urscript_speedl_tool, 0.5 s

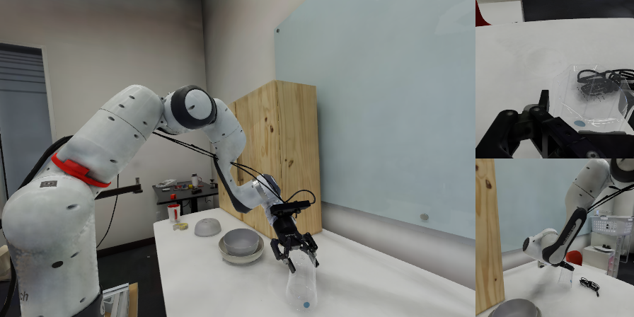R 179 361 546, 21 56 -80, -96 -1 -26, 74. Camera 498, 0 5 100, 100 6 0

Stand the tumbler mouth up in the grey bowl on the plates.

speedl(in_tool([-0.018, -0.021, 0.006, 0.07, -0.69, -0.24]), a=5)
rq_move(154)
